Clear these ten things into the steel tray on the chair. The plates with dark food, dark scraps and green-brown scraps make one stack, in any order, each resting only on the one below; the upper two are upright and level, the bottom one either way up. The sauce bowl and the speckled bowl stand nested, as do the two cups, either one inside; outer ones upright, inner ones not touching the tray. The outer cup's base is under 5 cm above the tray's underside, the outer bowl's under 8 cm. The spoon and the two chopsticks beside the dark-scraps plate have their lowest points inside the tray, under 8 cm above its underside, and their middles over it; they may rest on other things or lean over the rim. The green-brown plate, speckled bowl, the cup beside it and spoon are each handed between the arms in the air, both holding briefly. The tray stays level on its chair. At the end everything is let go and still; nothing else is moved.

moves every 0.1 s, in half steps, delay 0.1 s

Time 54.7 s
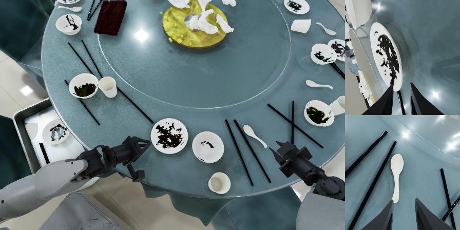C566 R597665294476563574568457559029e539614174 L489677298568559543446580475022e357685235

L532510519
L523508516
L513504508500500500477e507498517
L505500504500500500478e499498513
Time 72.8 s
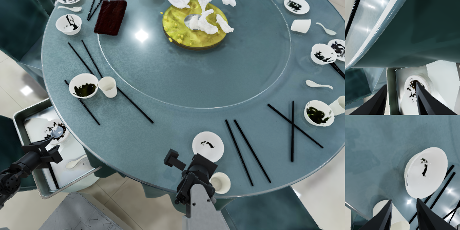C566 R529662276524588541547453575032e536618147 L395687307525556579520577439037e303670191

L555374537513512498500
L556382532507510493500
L551402528499508491495e570544563
L546414529495504489495e597544545
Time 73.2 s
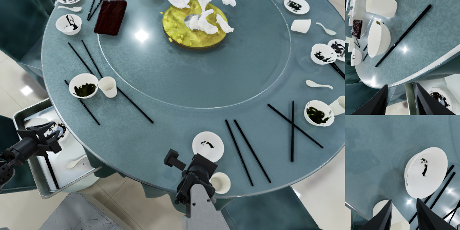C566 R529662276524588541547453575032e536618147 L405665313532552579517579441034e311677205

L545434527487500485500e611542538
L540446530485500486500
L531462542483498490500
L522476550482498491500e607524546
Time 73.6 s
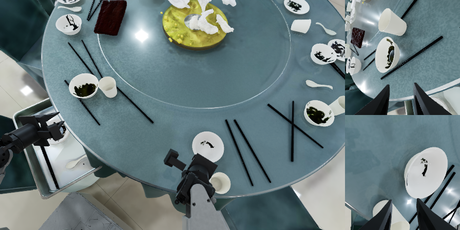C566 R529662276524588541547453575032e536618147 L412656317537559572523569431032e328683215

L520494557477496491500e622520530
L521508559470494489500e630514530
L531522559470496489500
L529520563477496491500
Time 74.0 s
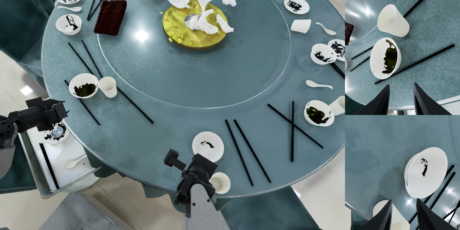C566 R529662276524588541547453575032e536618147 L416657329539569561528555421032e346686223

L518524548485498496500e577498517
L515526533492498496500e572498492
L519522514495500496500e556498479
L521520505
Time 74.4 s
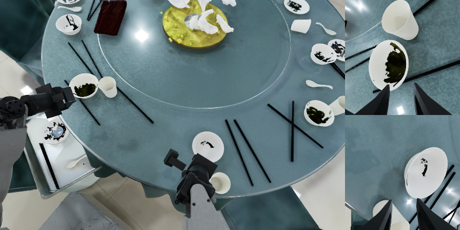C566 R529662276524588541547453575032e536618147 L418662337539572557531548418032e356686228

L509510503
L502502503
hold
hold
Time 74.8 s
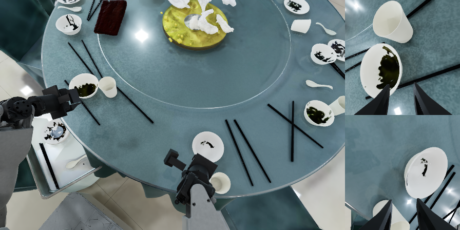C566 R529662276524588541547453575032e536618147 L419664337539573556530548417032e360686227

L504506509496500501500
L509516516492500503500
L515528529489500505500
L516536537490498507500
L515536533493500505500
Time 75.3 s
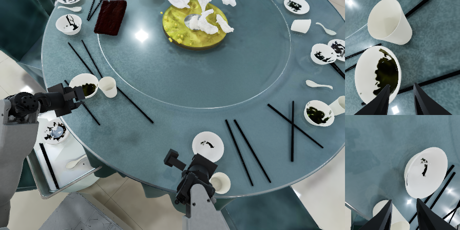C566 R529662276524588541547453575032e536618147 L422669341537577551529543414032e362685231

L515532526e522496504
L510524518e519498496
L510522510
L509512503499500498468
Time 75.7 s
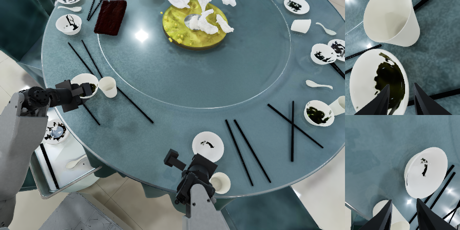C566 R529662276524588541547453575032e536618147 L423674346535578551529543414032e364685233

L504504499500500500468
L503502498500500500482
L502500499500500500493
L502500499500500500494
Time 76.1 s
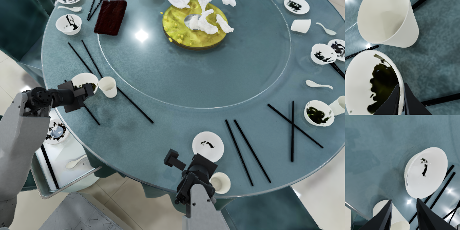C566 R529662276524588541547453575032e536618147 L423675346536579551528543414006e365685233

L502500499500500500494
L502488499
L502478499
L501458502
L499442506
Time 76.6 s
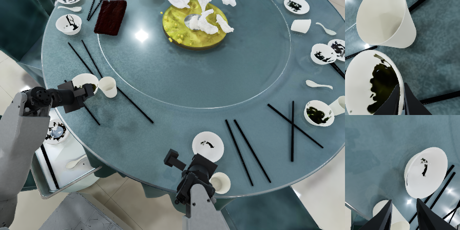C566 R529662276524588541547453575032e536618147 L424673345536579549528541413006e365685235

L498432508
L497434509
L497458507
L499480506e513496505
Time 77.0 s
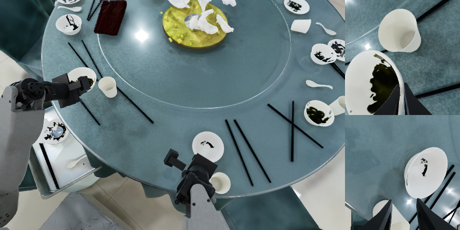C566 R529662276524588541547453575032e536618147 L424662346536579550528542414006e367684240

L497496502e512498496
hold
hold
hold
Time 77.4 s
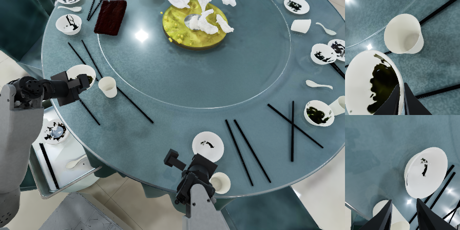C566 R529662276524588541547453575032e536618147 L424661346536579551528543414006e368683240

hold
hold
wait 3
R503510508497502499500 L489490491504498499494
R506520515496504501500 L479482480510496500494
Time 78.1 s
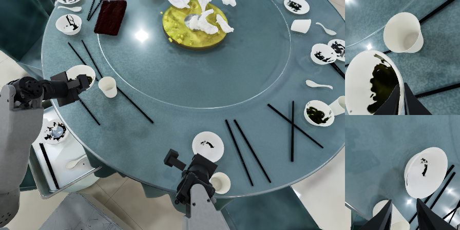C566 R530662276525588541547452574032e536619149 L424661346536578551528543414006e366684238

R508536529492506503500 L463480467517492503494
R509546538491506504500 L452490455519490504494e473510419
R512542535496504501500 L448500446518490502494e468510403
R508536526 L446506443513492501494
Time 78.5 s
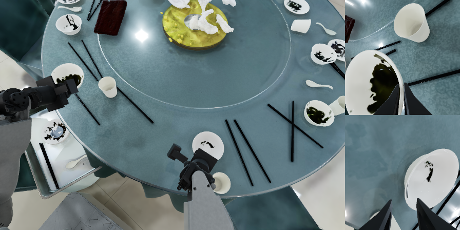C566 R532671282524591535551458575032e535623155 L414656339531570564533555424006e361685228

R505530514e486530512 L439518443507494503494
R506526508e487528506 L433524444502494503494
R503522501497500502468 L427532446497494502494
R492516498498500504468 L422538447492494503494
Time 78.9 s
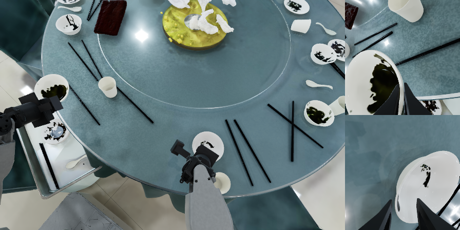C566 R535675284526590535551457574019e534627157 L402660328527569567535557426006e352685211

R496502498500500500481 L418546445488494504494
R498500497500500500494 L417550443485494503494
R497500499500500500494 L423558444484496501494
R499500498500500500494e494512499 L431566446482498502494e436472425
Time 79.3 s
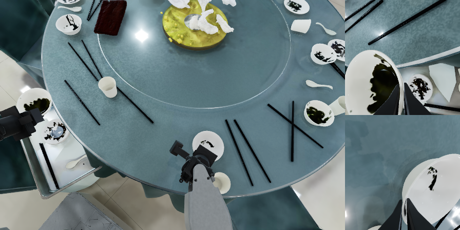C566 R534676284525590535551457575006e533627158 L386668318525575562537551423006e342682196

R499488498e494510499 L444582446484498501494e438468421
R498480501 L453592450487498502494
R497460502 L474612452489498502494
R502442506 L496630452492500498494e463458426
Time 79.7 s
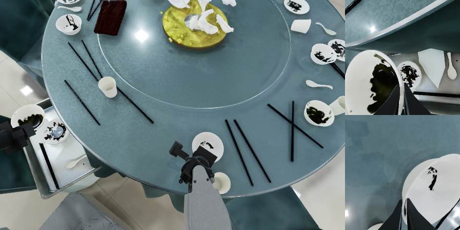C566 R533675283523592533552460576006e533628158 L376685310522579557538546420006e333676182

R507428507 L524636457494502495494e458464446
R510426508 L530636462496504498494
R511452502e501496502 L529636475500502500494
R511476502e496508501 L546632478501502494494e482494498
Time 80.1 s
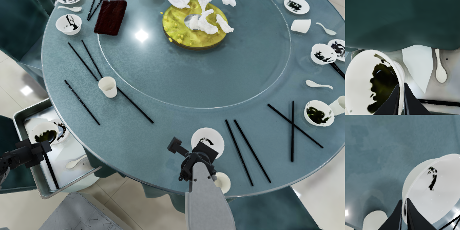C566 R533663284524591534551458575006e534625159 L381711304525579556538545419006e329671172

R504494502 L554634470497502492494e466500514
R495510496 L540636477501506497494
R497504499 L507626493
R501494504 L505614494e478514535
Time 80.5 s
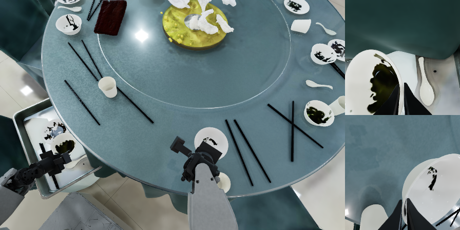C566 R533664283524591534552458575006e534626158 L389738299529578555537543418006e327671173

R502492503 L512578499e467514540
R502494503e492516503 L504564502
Re492518503 L490544510
R497504502 L495530506e480506524
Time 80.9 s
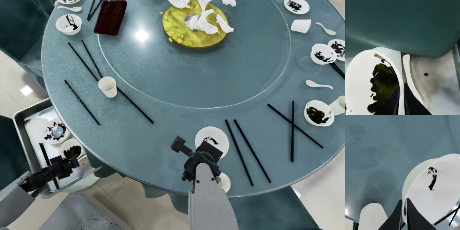C566 R535660285526590536551456574006e534627158 L390751299530578555538543418006e325673178

R494512495 L504514502e479504519
L501506502
R506494501 L495500506
R505492504 L498500504
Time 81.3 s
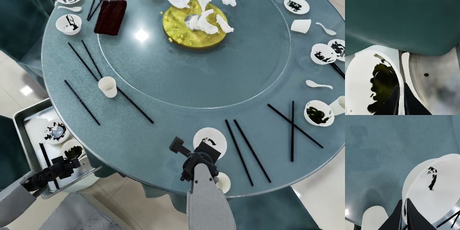C566 R534663284525591534551458575006e533628158 L391753298530578555538542418006e323673180

R500500500
R497504499
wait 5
R481490504497488499494 L498496497500500500518
R458482507493478497494 L497494495500500500518
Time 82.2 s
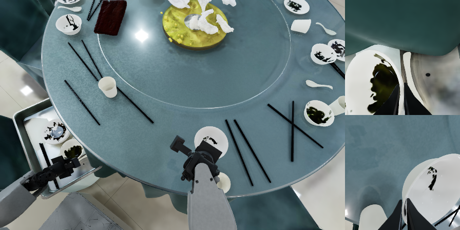C566 R533663284524591534549458576006e533628160 L391753299530578555538543418008e323673180

R418478515490458492494 L497494495500500500515
R389474525490442490494 L499500496e478498510
R369476532490434492494 L491490484e467490501
R363480534491432494494 L483476475
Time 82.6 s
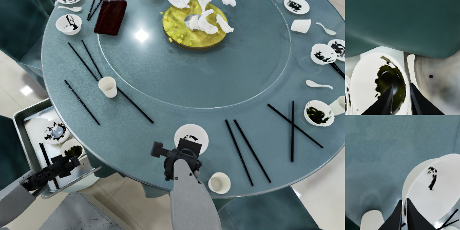C566 R513661286516593532516465592006e533627166 L392750299531577556539544419022e321672179

R365486532491432497494 L477450463
R362492529490432500494 L475432454
R358496530492432503494 L482408456497506502500
R358496530492434503494 L488398457496510505500e427462489
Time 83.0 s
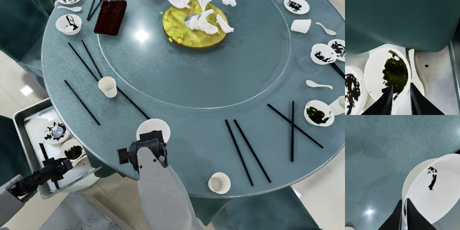C566 R487661291502596530470472591006e531629179 L387737293530577556538544419022e312667176

R357500525493434505494 L496388462498518508500e415464510
R359500524496432508494e480492584 L500386461497524509500
R368502520498436511494e483488575 L501384463496528512500
R386500518500440510494 L504380461496530512500
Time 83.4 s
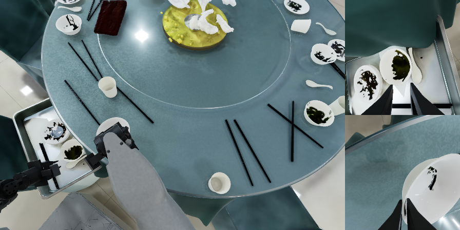C566 R458663294484596521432474568006e526631194 L387714285532581550524544413022e298661178

R393498518504442512494 L508378463498530511500e435480550
R391506512504442512494 L511376466497532509500e452488550
R396510504502446513494 L519384475497528502500
R399510501503448515494 L526394482496526498500
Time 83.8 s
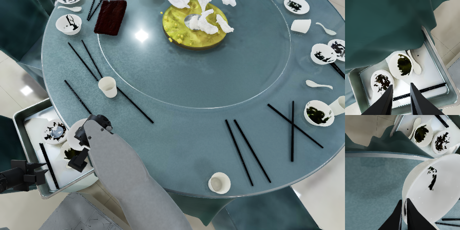C566 R438665297469594514413466535006e521632205 L390690277537584539503541409022e288660189

R417506503502456513494 L538402503496524491505e515536560
R436506503502466511494e481496535 L549406518495522482505e554556543
R457506501501476509494e491490526 L556412529495516472505
R477500501501486504494 L558416528492518467500
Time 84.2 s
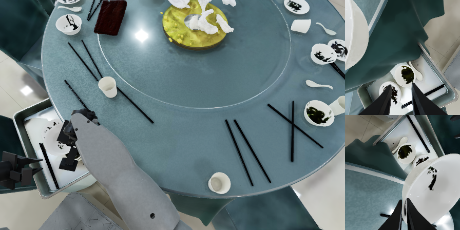C566 R424667297459591506410459511006e516633212 L399672280552580530493538408027e291665200

R483496504502490503494 L525422515498520480500e545536530
R480498502502488503494 L492426503506518491500e517514518
R484502499499492503494e504482512 L494456495509514496500
R489500495e510476510 L504492488504514499500
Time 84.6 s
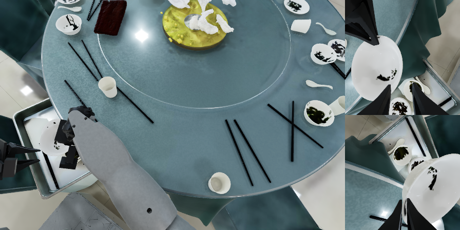C566 R421667297457590504410456505006e516632214 L401657282563574525486542410028e297671205

R502494503 L509516496501508502500
R505490507 L510518500
R501494502 L508512497
Re506488501 L502506499
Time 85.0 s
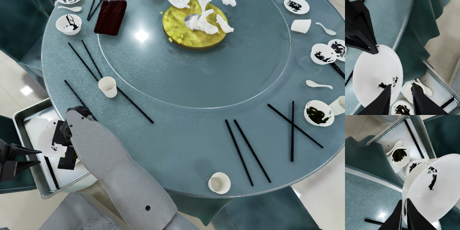C566 R421667297457590504410457504006e516630215 L403660282563574524483543411028e297671206

Re506488501
R501496502
hold
hold
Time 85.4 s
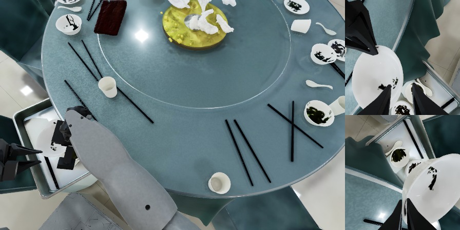C566 R420666297457590504410457504006e517629215 L403660282563574524483543411028e297671206

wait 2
L507506500
L516510501
L523516506
L525520512
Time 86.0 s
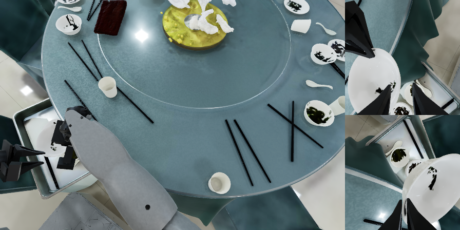C566 R420666297457590504410457504006e517629216 L405662282563574523482542411028e298672207

L523520509
L519516506e527514496
L511508505500498500471e523510494
L506502501499498498471
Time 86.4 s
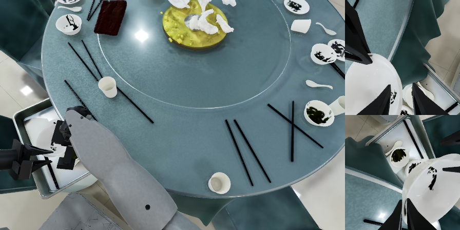C566 R420666297457590504410457504006e517629216 L408666284562575524482543411015e300673208

L502498499499500498484
L501500497498500501493
L502500496498502501493
L502500496498502501494
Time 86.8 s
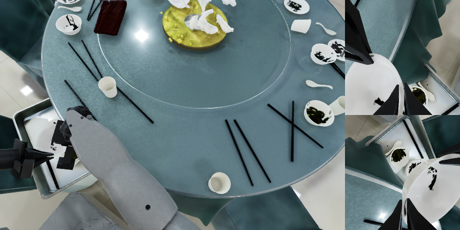C566 R420666297456590504410456505006e517629215 L408666284562575524483543411006e301674208

hold
hold
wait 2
R500500500500500500522
R502500499500500500522
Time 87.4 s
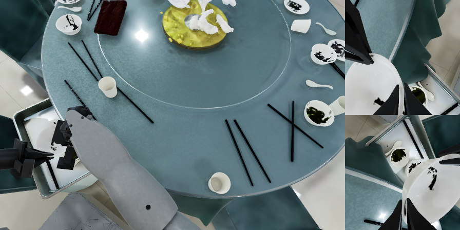C566 R421666297457590503410457505010e517629215 L409666284562575524483542411006e302674208

R500500500500500500518
L498496508
L498496508
L498498504
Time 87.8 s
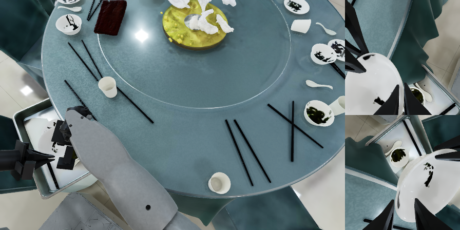C566 R420666297456590504410456504027e517628215 L409666283562575522481541411006e302674208

L498498504
R509486499
R516468499
R533442502500502500500 L489504498500496500494
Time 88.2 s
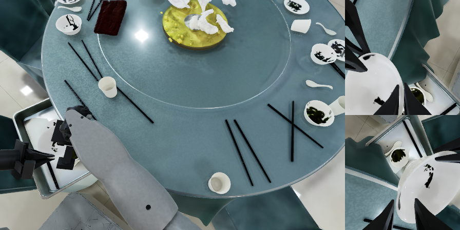C566 R421664297456590503410456504027e518626215 L409666283562575522482541411006e302674207

R549424505503506501500 L477508499497494499494e498492465
R585448524502534506510e548456457 L454548510490476507494
R613482541499558513510e549482430 L441586521484460511494
R631512546496570515515 L434614521489458512494
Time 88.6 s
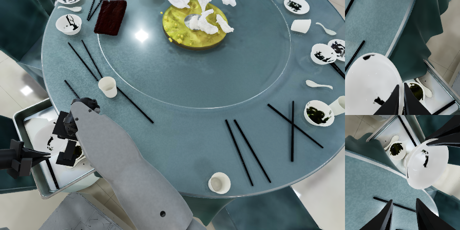C566 R433651302452587514416450520035e525620209 L402673287556578529494539408006e302671198

R632530543491572516510 L434622514497464509494e526470383
R623530527488568521514 L441628506498468508494e536468383
R623524517485566525510 L449630504499468506494
R629516501479562529515 L471624515503468501494
